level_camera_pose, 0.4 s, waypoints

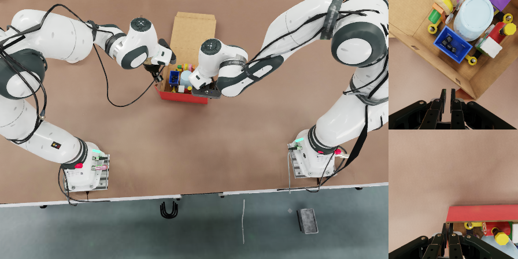R 50 1060 522, 1 100 -1, -99 1 13, 6. L -193 1027 582, -1 100 -2, 51 -2 -86, 12. Camera 1139, -1 95 31, 100 1 0
R513765381501600499401501513006 L452757396499600498551498414012

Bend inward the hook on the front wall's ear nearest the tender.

R513765381501600499401501513000 L452751393499600496563497422011
